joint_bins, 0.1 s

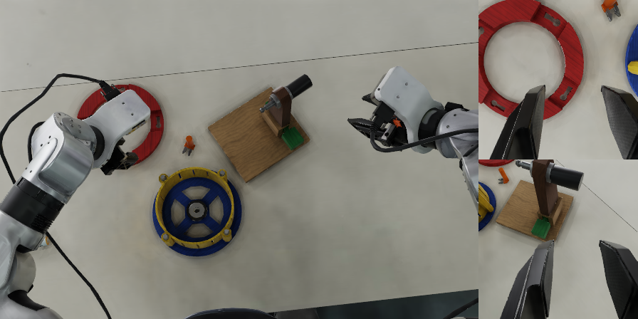R joints -72 -86 62 8 68 28 47, 349 -189 153, 47 60 -64, 79 -61 1, 33. L joints -78 58 -63 11 -41 63 -46, 345 150 67, 21 -27 -94, -81 -59 -1, 44. Camera 87 -5 919, 26 -2 -97, -6 -100 0

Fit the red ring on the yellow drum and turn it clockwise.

128 128 128 128 128 128 128 106 128 128 128 128 128 128 128 140
